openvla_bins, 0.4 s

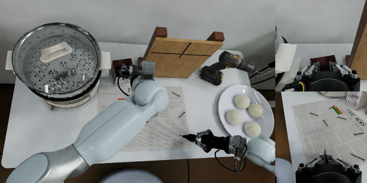R 207 201 853, -79 -3 61, 32 -87 37, 5. L -46 -111 810, -30 -43 85, 95 -5 31, 29. Camera 864, 18 -33 -92

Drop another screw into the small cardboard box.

104 98 110 134 121 151 0 133 156 117 119 133 146 81
